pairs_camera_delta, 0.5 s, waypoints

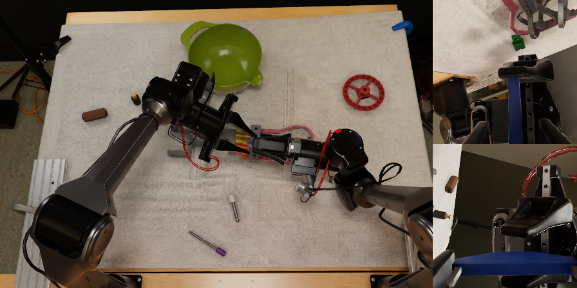R 88 5 873, -98 -15 12, -10 -12 -99, 77. L 63 -4 872, 84 41 36, 41 -91 8, 31. Camera 968, -7 -37 -93

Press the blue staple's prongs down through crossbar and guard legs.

R: position x=+0 y=+0 z=+0 grip=-41 | L: position x=-1 y=-1 z=+3 rotation rx=+0.8 ry=-0.7 rz=+0.0 grip=+1
